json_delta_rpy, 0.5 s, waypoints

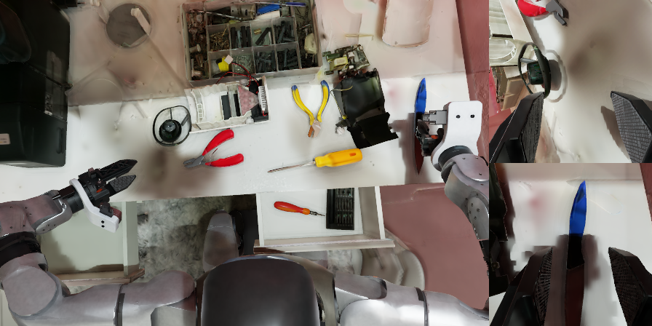R 272 -332 69, 69 -12 -71, -7 -99 10, 41. L 221 251 42, 43 -71 -56, -44 38 -81, 50. Camera 151 -6 703, 11 5 -99, -6 -100 -5

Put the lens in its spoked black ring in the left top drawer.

{"right": {"position": {"x": 0.0, "y": 0.1, "z": -0.2}, "rotation": {"roll": 0.0, "pitch": -0.1, "yaw": 0.0}, "grip": 0.49}, "left": {"position": {"x": 35.2, "y": -23.0, "z": 11.4}, "rotation": {"roll": 0.5, "pitch": -6.6, "yaw": -0.1}}}
